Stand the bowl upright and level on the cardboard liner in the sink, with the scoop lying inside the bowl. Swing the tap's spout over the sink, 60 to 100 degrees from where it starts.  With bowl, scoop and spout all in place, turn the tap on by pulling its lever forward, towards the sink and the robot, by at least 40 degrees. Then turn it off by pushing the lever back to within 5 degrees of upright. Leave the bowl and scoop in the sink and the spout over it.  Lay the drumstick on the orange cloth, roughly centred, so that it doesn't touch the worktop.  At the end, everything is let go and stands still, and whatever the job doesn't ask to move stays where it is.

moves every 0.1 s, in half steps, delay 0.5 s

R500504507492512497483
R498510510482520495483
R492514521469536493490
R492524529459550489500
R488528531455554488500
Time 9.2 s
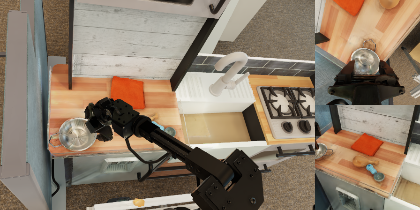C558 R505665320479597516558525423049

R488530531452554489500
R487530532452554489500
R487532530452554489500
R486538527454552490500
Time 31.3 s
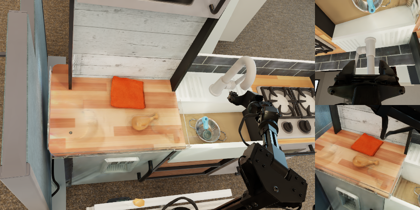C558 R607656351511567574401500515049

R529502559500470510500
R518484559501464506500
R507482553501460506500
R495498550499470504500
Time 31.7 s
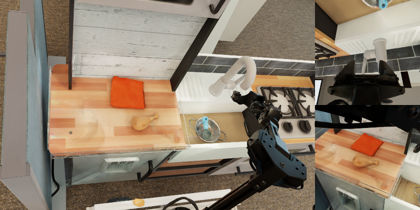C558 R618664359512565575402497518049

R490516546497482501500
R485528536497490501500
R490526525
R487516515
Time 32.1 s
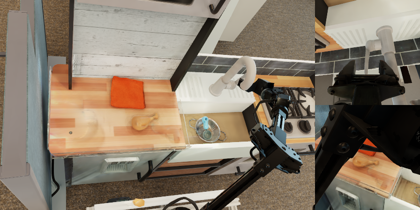C558 R622663370494563577400491500049

R490506508
R494502505
R495500504
R495502504
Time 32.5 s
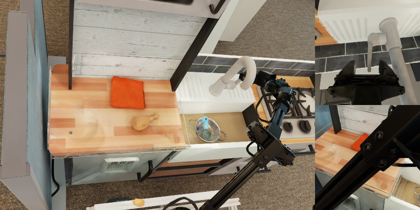C558 R624663378482562576402488486049

R495502504
R496502502
R496502502
hold
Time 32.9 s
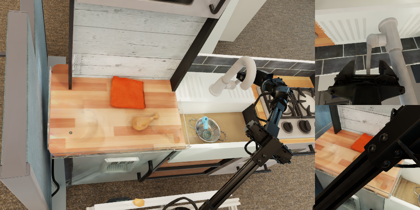C558 R623664379481562576402488486049

hold
hold
hold
R500500500500500500460
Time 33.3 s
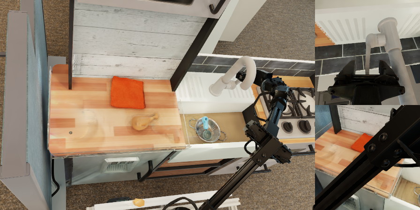C558 R622664379481563576402488485049

R500500500498500499460
R500500500498500499465
R500500500500500500484
R500498500500500500491
R500500500500500500491
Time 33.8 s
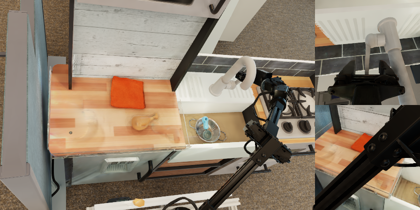C558 R622664380481563576402488485042

R500500500500500500491
R507496490513502502491
R514492480527504504491
R513498470541504507491
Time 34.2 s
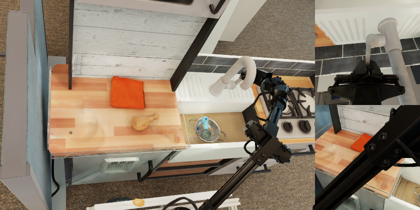C558 R622664379482563575402488486010

R508506467548502509491
R511512464555504512491
R512512462562504512491
R513518463565504511491
R514516466568502511491
R511520474550502508491
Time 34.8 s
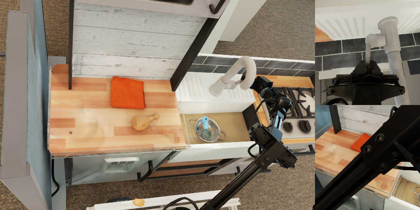C558 R623664377479544587402488482010

R508520481530502506491
R507508490515502503491
R506506495
R505504496
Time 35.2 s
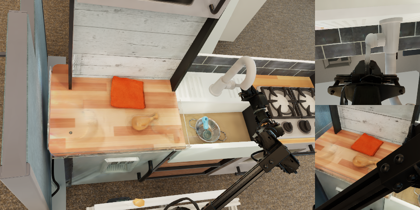C558 R623666372478499597403491478010

R505502496
R505502496
R505502496
R504502498
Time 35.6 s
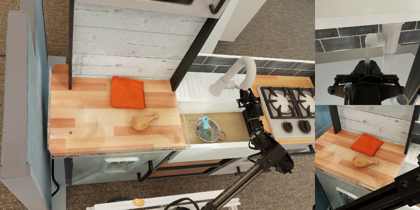C558 R624667370477479595403492475010

hold
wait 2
R493498507484500499491
R486492517469496496491
R489480529446498490491
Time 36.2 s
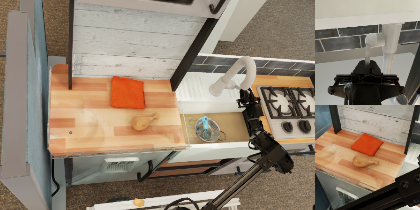C558 R624667370477478595403492475010

R493468534431500484491
R492472536429502483491
R492476536435500482491
R490488532443498484491
R487496530448496488491
R491498523461496490491
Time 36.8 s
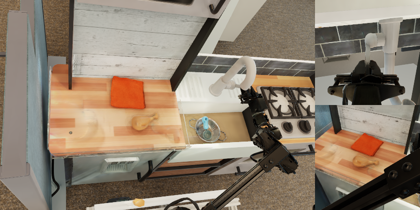C558 R623665372476503597403489477010

R493498517472496491491
R494500508485496494491
R495500504495496497491
hold
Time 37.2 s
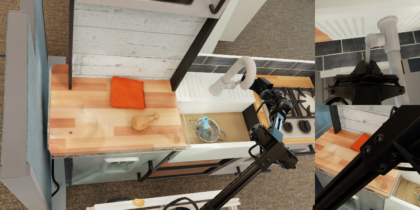C558 R623664377480549585402486485010

R496500502
R496498502
hold
hold
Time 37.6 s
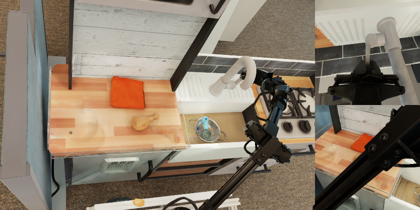C558 R622664379481563575402486487010

hold
R497500501499500497534
R498500499499500497534
R506486487503502502526
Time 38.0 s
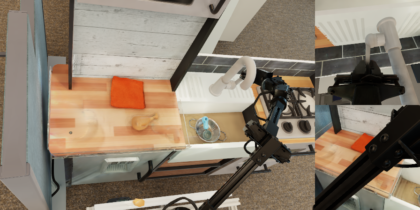C558 R622664379481564575402486487010

R521472473506506502507
R524478458504516501500
R523472453507524497500
R515492447505538493500
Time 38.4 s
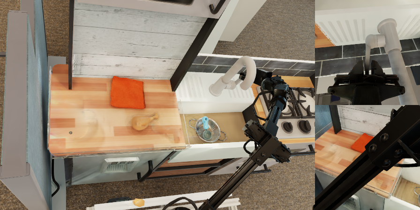C558 R622664380481565574402488485026

R500512447503546492500
R483514437496540492500
R474508428491534492500
R453490424487516494500
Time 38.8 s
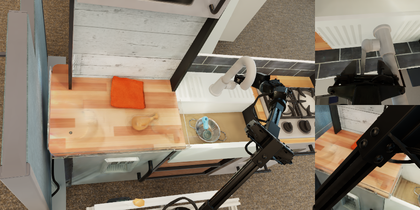C558 R620665375482566573402488486042

R436480421481500496500
R427476427478504500500
R416478435479510505500
R414484459483514510500
